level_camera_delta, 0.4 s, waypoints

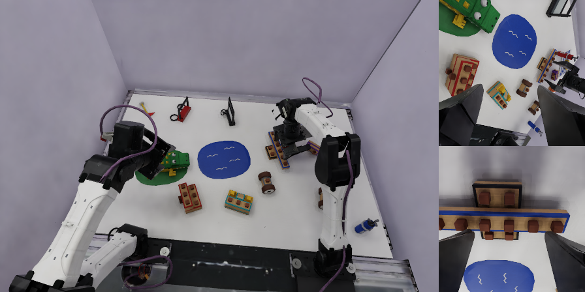R 288 820 552, 24 97 5, 20 0 -98, 90. L -153 638 388, 17 72 68, 53 -65 55, 73. Camera 882, 2 83 56, 100 -3 0

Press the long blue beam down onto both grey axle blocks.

R502515502501500499501 L500500500500500500501
